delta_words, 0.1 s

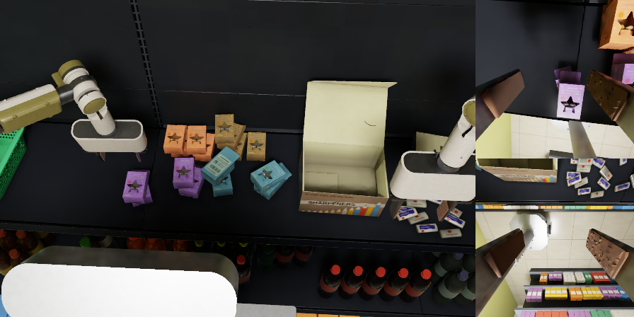R 351 813 426, 1 100 -1, 100 -1 -5, 84. L -294 963 663, -5 96 26, 100 5 2, 84. Camera 1083, 0 83 56, 100 0 0

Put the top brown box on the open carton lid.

R tipaway 0 L right 83 up 4 away 36 tipaway 5 tipright 1
